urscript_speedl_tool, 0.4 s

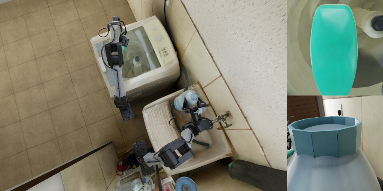R 292 880 168, -20 0 98, 97 11 20, 77. L -186 1068 645, -1 100 7, 95 3 -30, 93. Camera 1233, 0 98 20, 100 0 0

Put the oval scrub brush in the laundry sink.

speedl(in_tool([0.000, 0.000, -0.001, 0.00, 0.00, 0.00]), a=5) # right
rq_move(151) # right
speedl(in_tool([0.000, 0.000, 0.000, 0.00, 0.00, 0.00]), a=5) # left
rq_move(15) # left
